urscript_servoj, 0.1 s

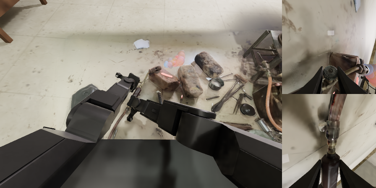R joints -33 -11 76 -21 74 9 0, 564 88 44, 52 38 -77, 22 80 55, 32. L joints 36 5 -18 18 81 2 -11, 692 61 100, 69 -32 -65, 51 -42 75, 26. Torso joints 329. Base. Camera 219 27 765, 49 1 -87, 1 -100 -1
servoj([-0.5768, -0.1839, 1.3235, -0.3692, 1.2982, 0.1650, 0.0081]) # right
rq_move(172) # right
servoj([0.6299, 0.0801, -0.3196, 0.3182, 1.4136, 0.0412, -0.1915]) # left
rq_move(188) # left
set_torso([0.329])
set_base([0.000, 0.000, 0.0000])

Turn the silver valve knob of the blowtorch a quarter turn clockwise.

servoj([-0.5756, -0.1897, 1.3221, -0.3590, 1.2963, 0.1618, 0.0038]) # right
rq_move(255) # right
servoj([0.6309, 0.0725, -0.3206, 0.2589, 1.4134, -0.0942, -0.1988]) # left
rq_move(198) # left
